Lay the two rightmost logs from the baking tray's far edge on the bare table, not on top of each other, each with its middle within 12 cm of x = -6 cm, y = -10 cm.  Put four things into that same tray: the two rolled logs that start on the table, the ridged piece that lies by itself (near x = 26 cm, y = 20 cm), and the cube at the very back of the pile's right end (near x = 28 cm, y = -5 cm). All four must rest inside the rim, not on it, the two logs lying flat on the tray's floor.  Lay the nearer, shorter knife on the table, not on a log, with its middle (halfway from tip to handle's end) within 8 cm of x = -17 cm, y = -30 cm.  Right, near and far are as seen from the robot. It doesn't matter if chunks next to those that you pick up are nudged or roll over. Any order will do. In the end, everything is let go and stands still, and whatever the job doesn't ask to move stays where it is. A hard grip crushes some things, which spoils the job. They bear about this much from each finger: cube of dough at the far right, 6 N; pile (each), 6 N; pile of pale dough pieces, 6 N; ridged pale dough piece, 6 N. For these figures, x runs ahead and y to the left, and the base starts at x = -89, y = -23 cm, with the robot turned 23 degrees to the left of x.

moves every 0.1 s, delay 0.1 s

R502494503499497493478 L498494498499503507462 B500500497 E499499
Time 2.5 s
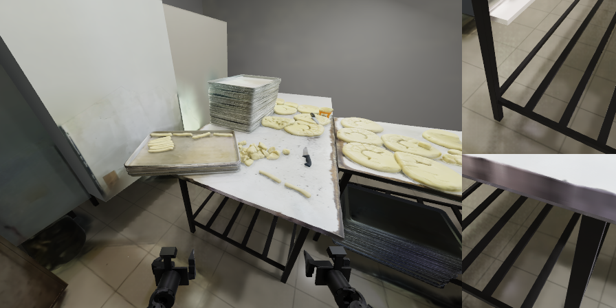C533 R578659325501536593600500499089e573650166 L452658325499534594600498501089e459649165 E500533

R503487505498494486478 L495490496497505514462
R505482507497492482488 L493484496497507518475
R505478508498491483500 L493483496498508518500
R504480508498491483500 L494485496497508518500
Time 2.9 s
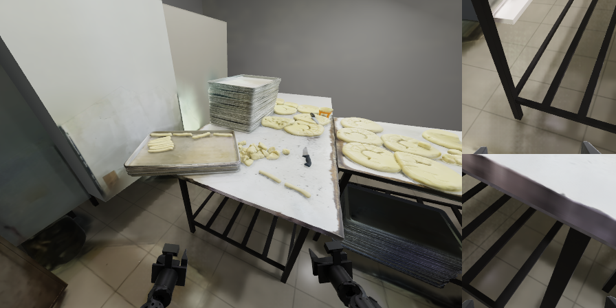C533 R579656327500539592598482507065e583650169 L451654324500538593598516494049e449649165 E500533

R504481508498491482500 L494486495497508518500
R504481507498491482500 L495485495498509518500
R504480507498490483500 L494485496498509518500
R504480507498490483500 L493486495497509518500
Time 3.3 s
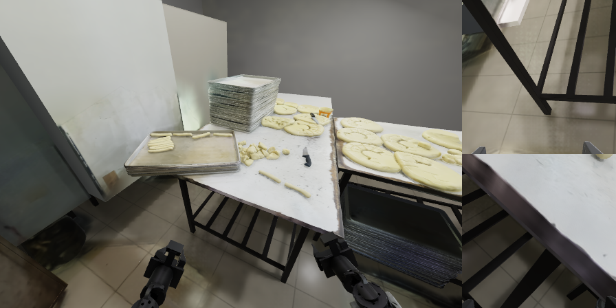C533 R581650330499543590590461520065e601648176 L449648322501541591590540481050e430645167 E500533

R504480507498490482500 L494485496497509518500
R504480508499490482500 L495484496498509518500
R504480508499490482500e545482524 L495484496498510517500
R505481507498490482500e543480525 L495484496498510517500
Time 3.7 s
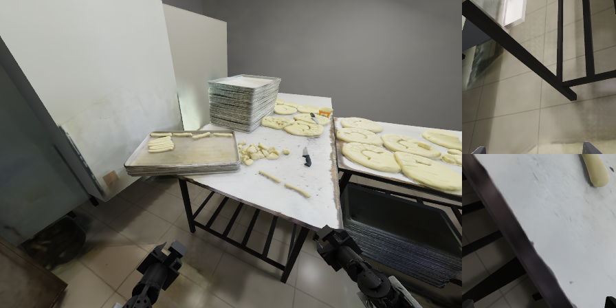C533 R583644332497547588574442533065e621642184 L448643320502546589574559468050e410638171 E500533

R504480507498490483500 L494484496498510518500e457476514
R504480507498490484500 L493483496498510518500e459474515
R506479508499490483500 L494482496497510517500
R507478509498489482500 L493481494496510517500
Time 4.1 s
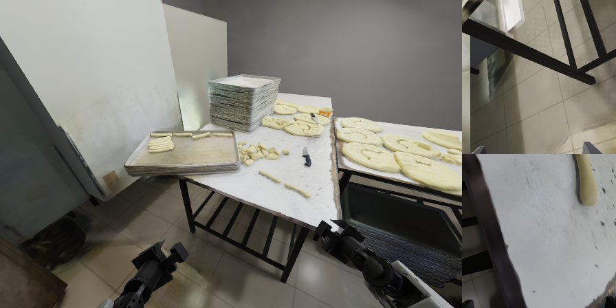C533 R585638335497551586555429544065e637632194 L447637318504550586554572456050e393628177 E500533

R506478508496488483500 L493479493495511518500
R509474510493489483500 L491474490492512517500
R512470512491489482500 L492470486488512517500
R515465515488489484500e533455548 L490465481484511515500e459450529
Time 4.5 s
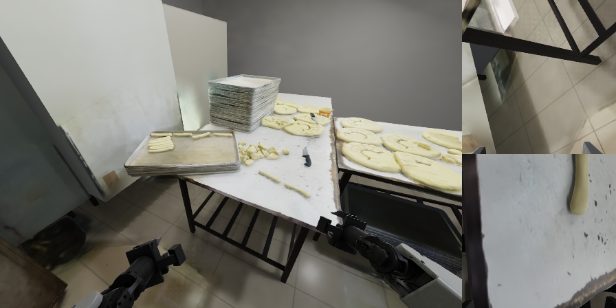C533 R587633338495557582535424555065e652619206 L444631315504557582535576445050e377614185 E500533

R519462518485490485500e528454551 L491461476480510513500e463449532
R522459520483493488500e523455554 L490457475479506510500e470456533
R522459519479495490500e519455557 L492461474479503506500e484479532
R524457519476496492500e514456561 L492463476479501504500e495499533
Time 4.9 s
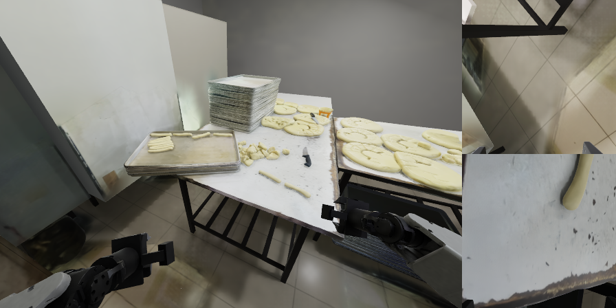C533 R591625341496570572520430569065e660607219 L441619307502576565519563425050e366600195 E500533

R528452522473497492500e509457567 L490458478479499503500e498504539
R532446523469497492500e505457574 L489453477478499503500e495497546
R535441525465498492500e500448578 L488450474476498503500e485461536
R538436526462498491500e496438582 L485448472475502502500e477426526
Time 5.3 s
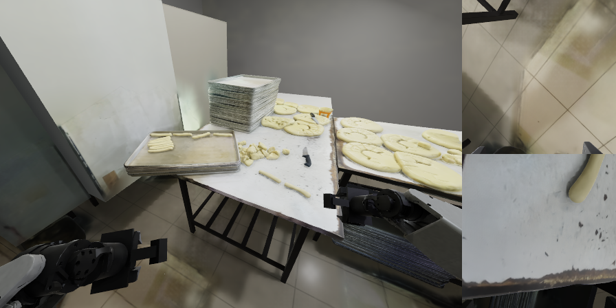C533 R594620345497579561516440579065e662601229 L439611298501590544516544412050e364598203 E500533

R529450518474499493500e501438553 L492471493491498503500e497466509
R533446520470499493500e498432558 L493481491490499503500e496456501
R530454516474500493500e498433546 L500486490491498499500
R534452519471500493500e494432552 L492474489489500502500e493437497
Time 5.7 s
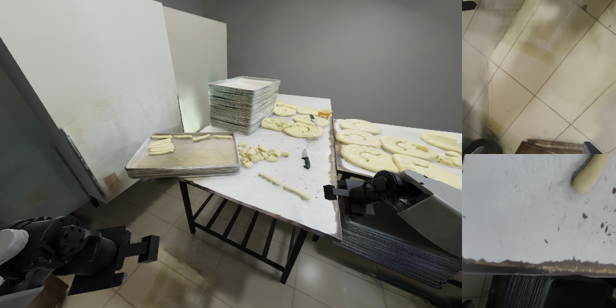C533 R599620351498587549512452587065e664598241 L439608296499596529515529405050e363592212 E500533

R530463516475500494500e495437542 L494482492491499501500
R525473513479500495500e495443531 L497488496494497503500e503467494
R527473515476500495500e491444537 L495482491491499501500
R522480513481500496500e493449528 L496480493493499500500
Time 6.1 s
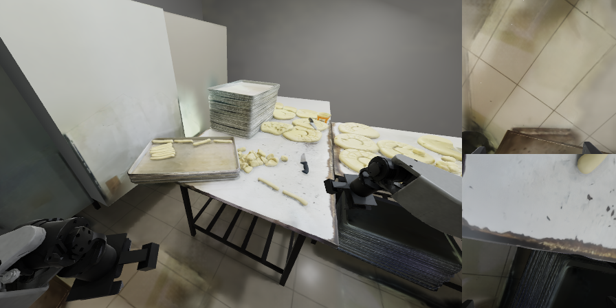C533 R604611351501594534512466594065e663585246 L437605292498598519513519403050e360578212 E500533

R516485511487500497500e494455519 L496486498495497503500e503467496
R516481513484499497500e490456525 L495483490490500501500
R509482509490499498500 L497480493492499500500
R504483508495499499500e493464508 L496484498495497503500e503465498
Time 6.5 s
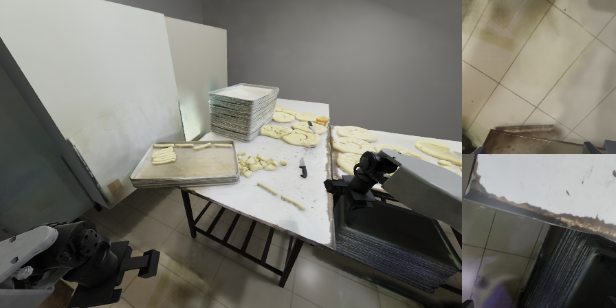C533 R610623354505599516509484598065e663586254 L437614288497599511515511402050e362582208 E500533

R499488505e495471501 L499494498497497503500e507481495
R499491499e496482496 L501493501500496501500e507492493
R500494499 L500489505501496501500
R497503495 L500489505
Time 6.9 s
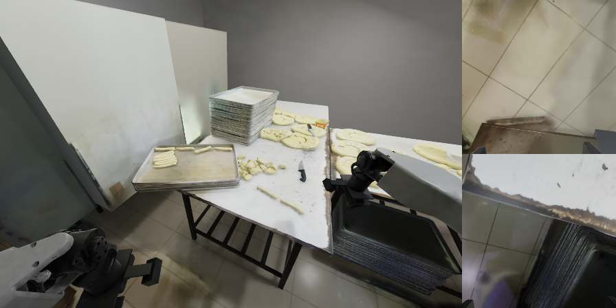C533 R608625356505599515511484598065e656586254 L431622287495600506514507401050e356582210 E500533

R496503495e500499499 L500490504
R498496499e501506501 L499493504e497499503
Re503508502 Le495504504
R500505498e505513502 L501504499e493507505
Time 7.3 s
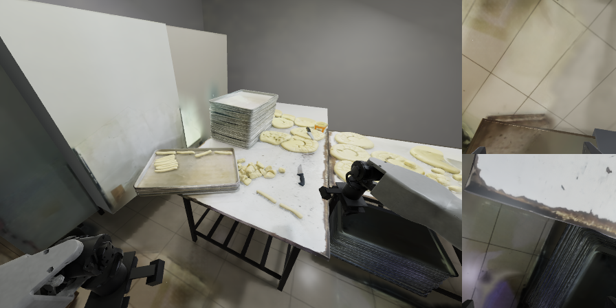C533 R611637356505599513507487599065e662594255 L437630287495600507518508402050e366591206 E500533

R502500502e504517503 L501507499e493510505
R502502501e504518503 L501505500e492509506
R501503501e504518503 L500501501e491507506
R502503501e504519503 Le490505507
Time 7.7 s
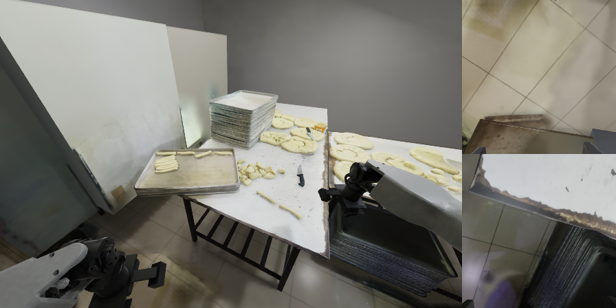C533 R611639356505599513508487599065e662594255 L438633286495600506518507402050e366593206 E500533

R501503500e505519503 Le490505507
Re505518503 Le490506507
Re505517504 Le490505507
Re505517504 Le490505506
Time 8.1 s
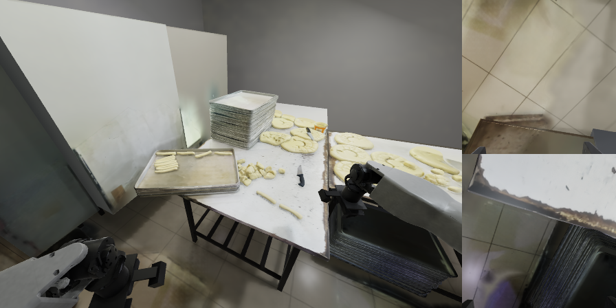C533 R612640356505599513508487599065e662594255 L438633286494600506518507402050e367593206 E500533

Re505517504 Le490505506
B505501499
B510501497
B515502496
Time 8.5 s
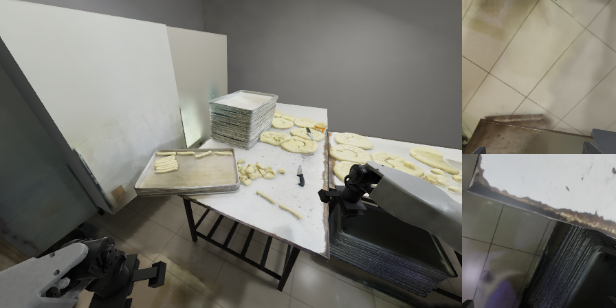C533 R612640356505599513508487599065e661595255 L438633287494600506518507402050e367593206 E500533

B518502495
B519503495
B519503495
B519503495
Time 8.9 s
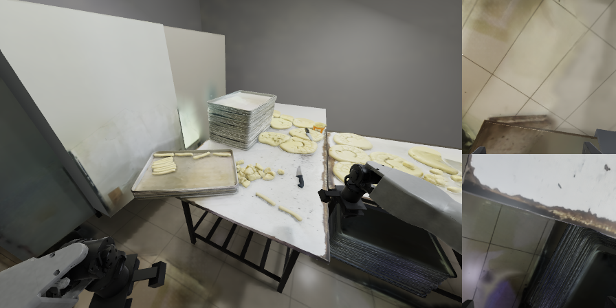C533 R607636355505599513509487599065e656591253 L432629288494600506517507402050e360590208 E500533

B519503495
B519503495
B520504495
B520504495
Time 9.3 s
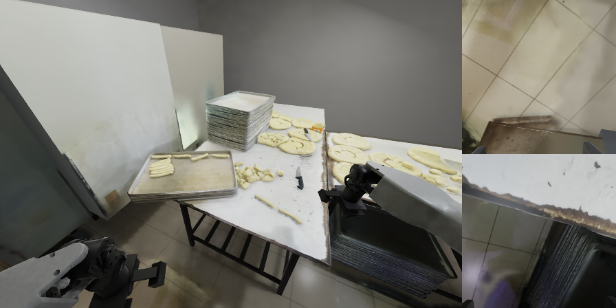C532 R608636354505599513510487599065e655591252 L432629289495600507516507401050e359589210 E500533

B520504495
B520503495
B519503495
B519503495
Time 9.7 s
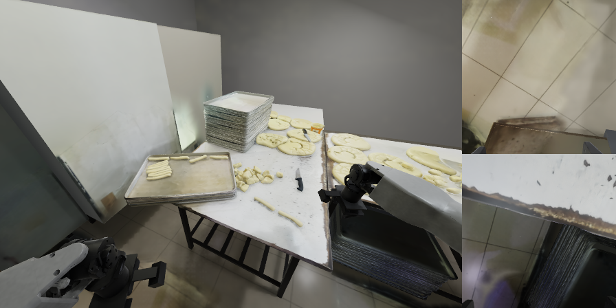C533 R613637356505599513509487599065e661592253 L437630289494600506517507402050e365590209 E500533

B519503494
B519503494
B520503495
B520503495
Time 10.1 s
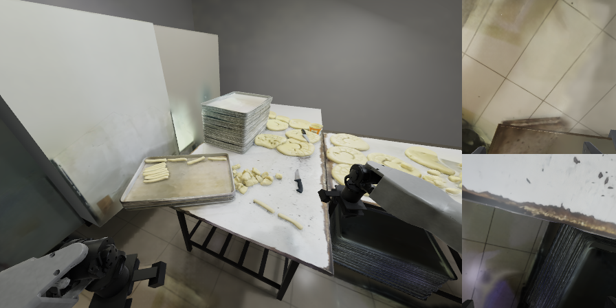C533 R613642357505599513509487599065e662597255 L438635288494600506517507402050e367595208 E500533

B520504495
B519504495
B519504495
B519503495
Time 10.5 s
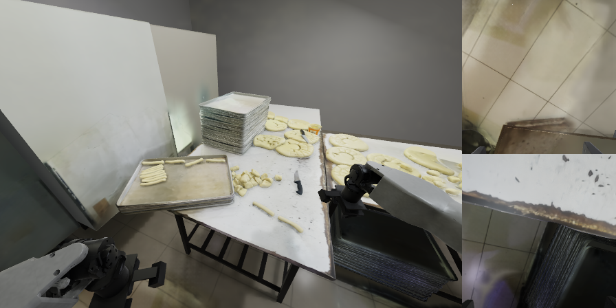C533 R608638353505599513509487599065e657592251 L433630285494600506517507402050e362591204 E500533

B519503495
B520503495
B520503495
B520503495
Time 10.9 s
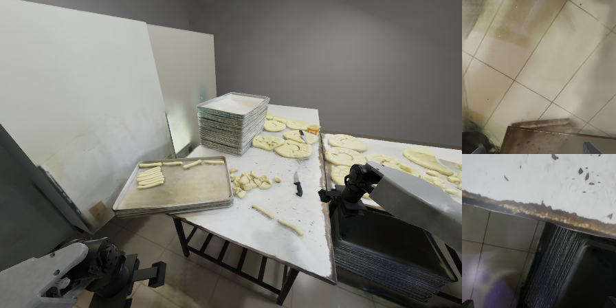C533 R610640354505599513509487599065e658595252 L434633287494600506517507402050e362593207 E500533

B519503495
B519503495
B519504495
B519504495
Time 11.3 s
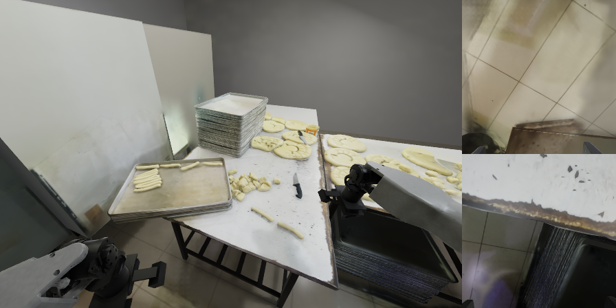C533 R605641358505599513509487599065e654596256 L430634290494600506517507402050e358594210 E500533

B520504495
B520503494
B520503495
B519503495
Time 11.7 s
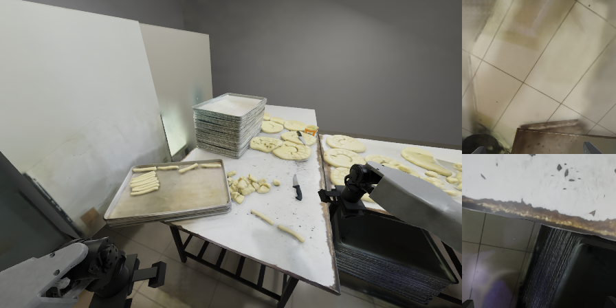C533 R609637361505599513508487599065e658591259 L434629291494600506518507402050e363590210 E500533

B519503495
B519503495
B519503495
B519504495
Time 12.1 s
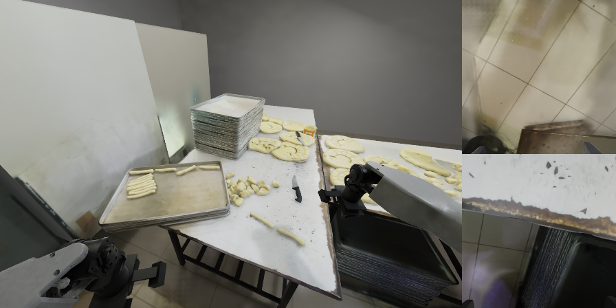C532 R611635360505599513508487599065e660590258 L436628291494600506518507402050e365588210 E500533

B519504495
B519504495
B520503495
B520503495
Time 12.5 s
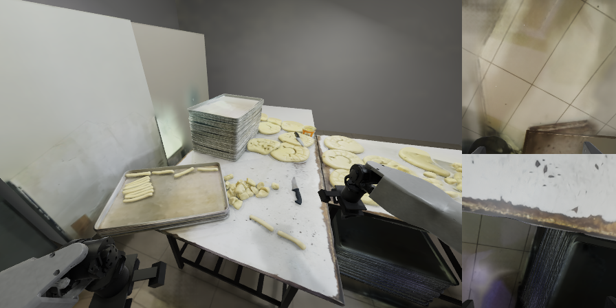C533 R611641353505599513508487599065e660596251 L436634284494600506518507402050e365595203 E500533

B520503495
B520503495
B519503495
B519503495
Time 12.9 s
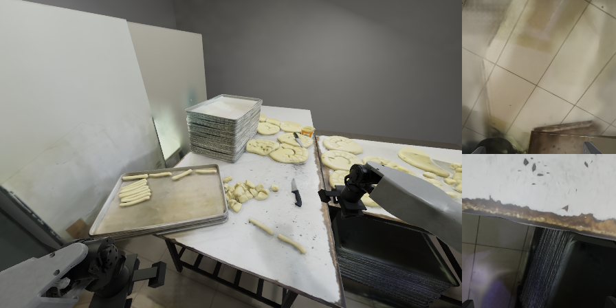C533 R608634356505599513508487599065e658588255 L434627287494600506518507402050e363587206 E500533

B519503495
B519503494
B519503494
B519503495
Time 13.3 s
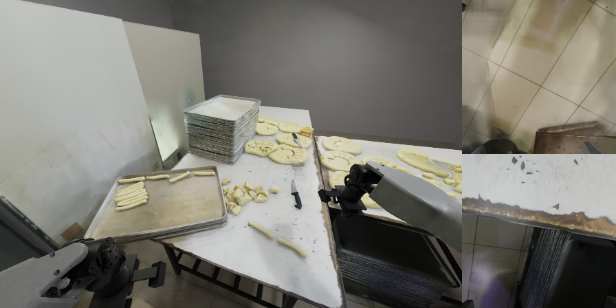C534 R613641356505599513509487599065e662595254 L438633288494600506517507402050e366594207 E500533

B519503495
B520503495
B520503495
B520503495
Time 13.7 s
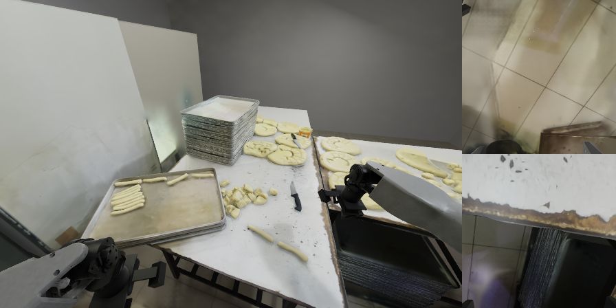C533 R610638356505599513508487599065e659593255 L435631287494600506518507402050e364591207 E500533

B520503495
B519503495
B519503495
B519503495
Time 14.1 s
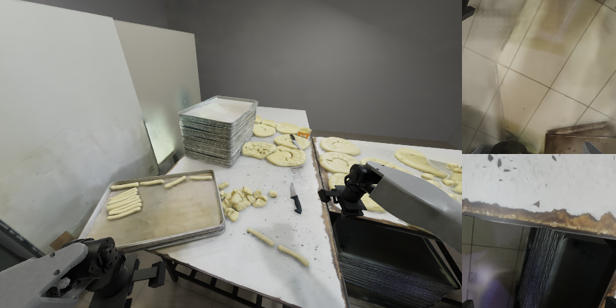C533 R610642354505599513508487599065e660597252 L436635284494600506518507402050e365595203 E500533

B519503495
B519503495
B520503495
B520503495
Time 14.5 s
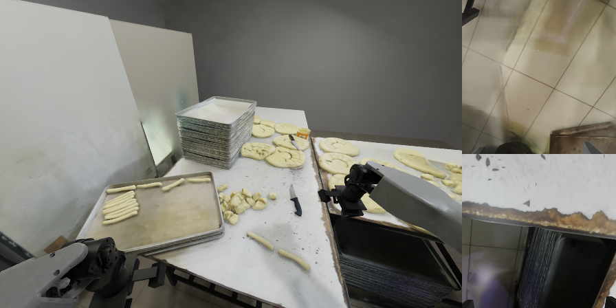C533 R607640355505599513508487599065e657595254 L433633285494600506518507402050e362593204 E500533

B520502495
B520502494
B519502495
B519502495
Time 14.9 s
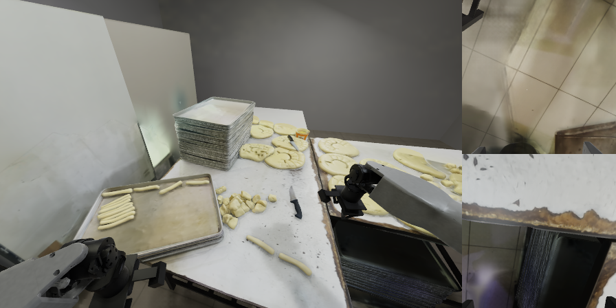C533 R613636353505599513509487599065e662590251 L438629285494600506517507402050e366589204 E500533

B519502495
B519502495
B520502495
B520502495
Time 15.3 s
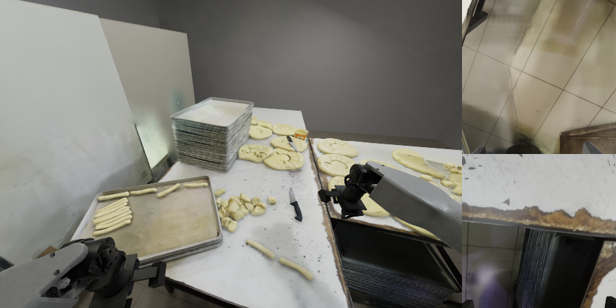C533 R610638358505599513508487599065e659593256 L435631289494600506518507402050e364592208 E500533

B520501495
B520501495
B519501495
B519502495
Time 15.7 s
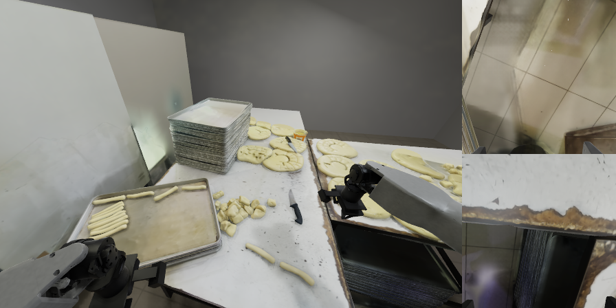C533 R611640358505599513508487599065e660594256 L436632288494600506518507402050e365593208 E500533

B519502495
B520502495
B520502494
B520501495
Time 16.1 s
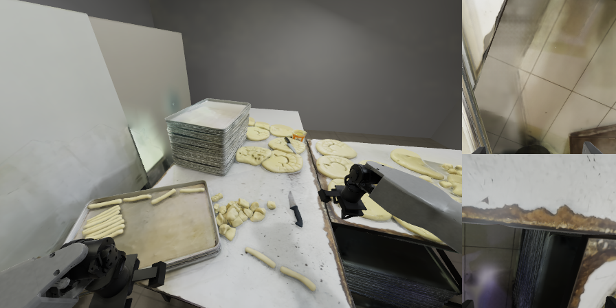C533 R611638355505599513509487599065e660592253 L436631288494600506517507402050e364591208 E500533

B520501495
B520501495
B520502495
B520502495
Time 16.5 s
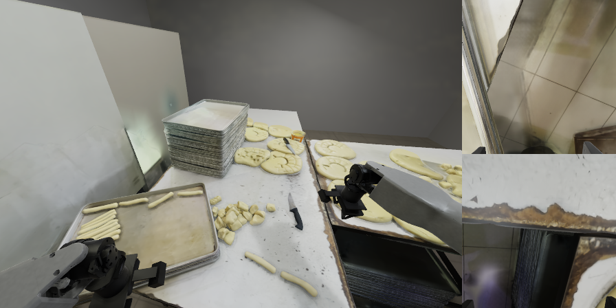C532 R610640362505599513509487599065e658594260 L435632294494600506517507402050e363593214 E500533

B519502495
B519502495
B519502495
B520502495
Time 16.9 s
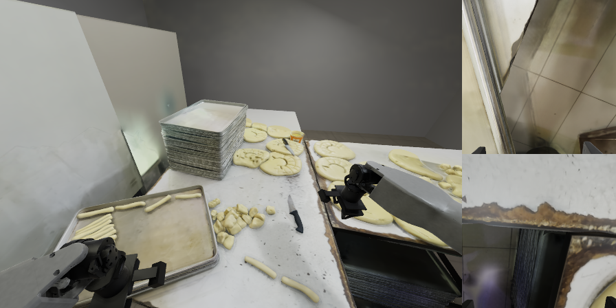C533 R608638358505599513507487599065e658593257 L434631287494600506519507402050e364591205 E500533

B520501494
B520501494
B520501495
B520502495
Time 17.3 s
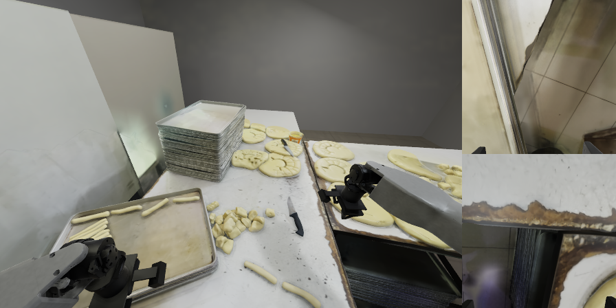C533 R608641354505599513509487599065e656596253 L433634287494600506517507402050e361594206 E500533

B520502495
B519502495
B519502495
B519502495
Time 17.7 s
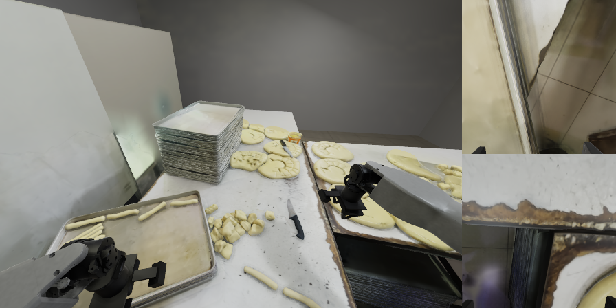C533 R605641354505599513509487599065e653595252 L430633287494600506517507402050e358594206 E500533

B520502495
B520502495
B520501495
B520501495
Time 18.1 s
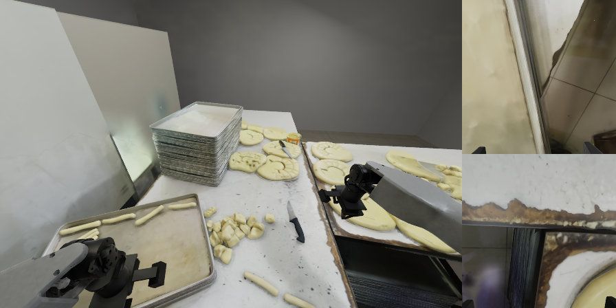C533 R612635358505599513509487599065e660589256 L436628290494600506517507402050e365588210 E500533

B515501496
B510500498
B505500499
hold
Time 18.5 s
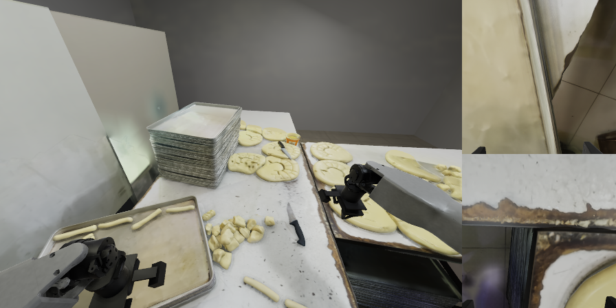C533 R615640357505599513508487599065e665594255 L441633287494600506518507402050e370593206 E500534

hold
E514634
E514634
E508592
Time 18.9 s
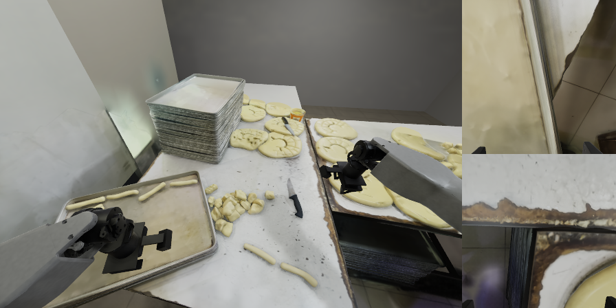C541 R610637352505599513511487598065e656591249 L433629289495600507515507401050e360590210 E501544

E502523
hold
hold
L514503502502507499500
L528508504504513498500
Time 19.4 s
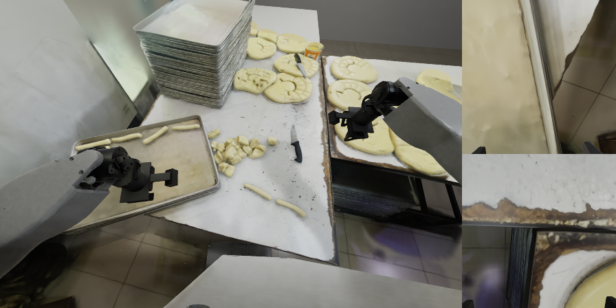C561 R610632350506599513512487598065e655586247 L433625289495600507513508401050e358585212 E502560

L535508507505516497500e500498525
L539505510507517497500e503502528
L532504509506515498500e503503524
L537506509507517497500e509515523
